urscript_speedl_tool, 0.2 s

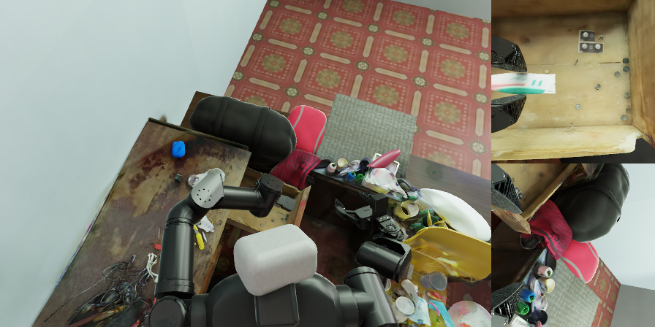R 377 1078 367, -24 59 77, 95 -1 30, 92. L 33 1278 394, -15 99 6, -40 -1 -92, 31. Camera 1198, -1 91 42, 100 1 0

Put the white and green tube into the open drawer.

speedl(in_tool([0.000, 0.000, 0.000, 0.00, 0.00, 0.00]), a=5) # right
rq_move(0) # right
speedl(in_tool([-0.089, 0.000, 0.192, 0.02, -0.03, 0.04]), a=5) # left
rq_move(255) # left
